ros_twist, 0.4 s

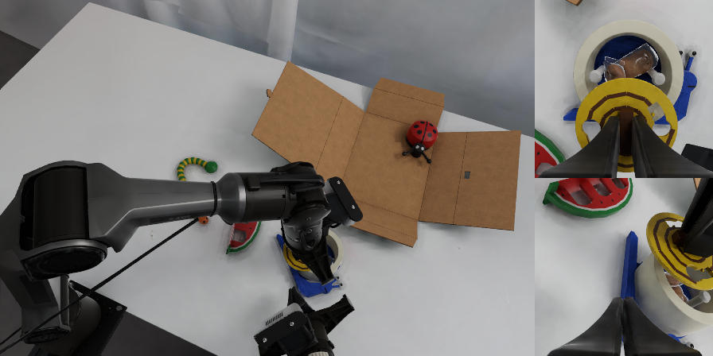R 184 -32 55, 69 48 -53, 71 -59 39, 0. L 259 -18 93, 9 -8 -99, -68 -74 0, 8. Camera 26 -50 732, 45 20 -87, 41 -91 0

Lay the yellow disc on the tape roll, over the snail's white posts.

right_twist: {linear: {x: 0.000, y: 0.001, z: 0.000}, angular: {x: 0.00, y: 0.00, z: 0.00}}
right_gripper: {position: 0.000}
left_twist: {linear: {x: 0.000, y: -0.001, z: 0.002}, angular: {x: 0.00, y: 0.00, z: 0.00}}
left_gripper: {position: 0.000}
